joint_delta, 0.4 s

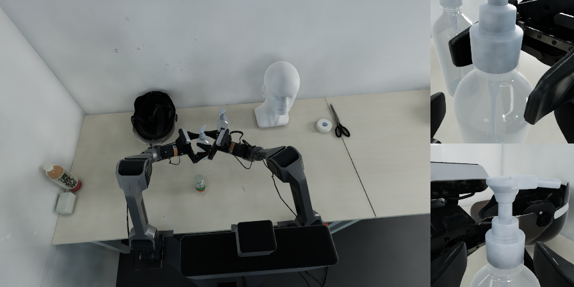R joints 28 126 -66 -41 -63 23, 411 70 156, 43 90 -2, 90 -43 -2, 59. L joints -5 121 -60 81 -61 -37, 407 72 113, 32 -89 -33, -94 -34 1, 98. Camera -161 33 1050, 52 -2 -85, -7 -100 -2

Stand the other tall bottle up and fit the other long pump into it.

R463453576475454485501 L538441563487496508501
